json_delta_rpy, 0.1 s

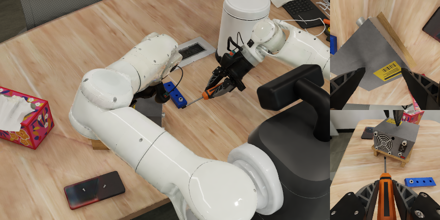R 465 -175 142, 15 70 -70, 99 -16 6, 24. L 531 64 176, 36 13 -93, -28 96 2, 75. Camera -272 488 1072, 58 -38 -72, -55 -84 1

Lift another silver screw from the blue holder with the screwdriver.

{"right": {"position": {"x": 13.7, "y": -2.3, "z": 4.0}, "rotation": {"roll": -4.4, "pitch": -2.7, "yaw": 5.4}, "grip": 0.00}, "left": {"position": {"x": 0.1, "y": 0.4, "z": 0.4}, "grip": 0.91}}
